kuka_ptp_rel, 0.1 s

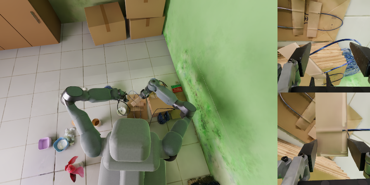R joints -2 58 -48 77 -12 4 -68, 510 -65 233, 1 29 -96, 71 68 21, 47. L joints -35 -55 105 -99 106 -26 -1, 488 82 250, 26 -30 -92, 94 29 17, 61. Camera -11 -21 1550, 40 -1 -92, 3 -100 2

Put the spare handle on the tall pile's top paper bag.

R: PTP_REL {A1 0.59, A2 -1.17, A3 -0.51, A4 0.32, A5 -0.67, A6 4.70, A7 -0.08}
R: GRIP(37.1)
L: PTP_REL {A1 -0.64, A2 1.38, A3 0.84, A4 -1.79, A5 0.91, A6 0.17, A7 0.27}
